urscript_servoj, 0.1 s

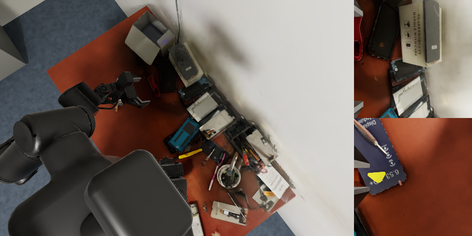R joints 5 -24 63 -117 79 7 90, 109 10 55, -9 9 -99, 50 86 3, 28. L joints 55 8 24 -133 9 25 -29, 241 324 139, 76 -24 -61, -25 -97 6, 107. Camera 187 28 1048, 10 13 -99, 81 -59 0
servoj([0.0845, -0.4218, 1.1074, -2.0361, 1.3772, 0.1161, 1.5672]) # right
rq_move(187) # right
servoj([0.9612, 0.1395, 0.4170, -2.3259, 0.1612, 0.4367, -0.5085]) # left
rq_move(0) # left

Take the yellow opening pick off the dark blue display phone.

servoj([0.0721, -0.4062, 1.1204, -2.0190, 1.3807, 0.1021, 1.5773]) # right
rq_move(188) # right
